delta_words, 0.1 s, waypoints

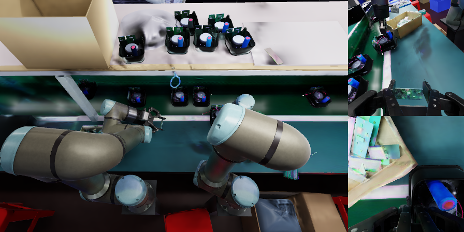R 309 982 573, 2 94 34, -100 0 7, 4. L -82 911 479, 77 64 5, -19 30 -93, 56. Camera 1038, -2 86 50, 100 2 0

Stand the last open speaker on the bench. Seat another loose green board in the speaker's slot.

R left 15 near 7 tipaway 0 close 4 L right 15 tipnear 4 ccw 2 tipright 3 close 3
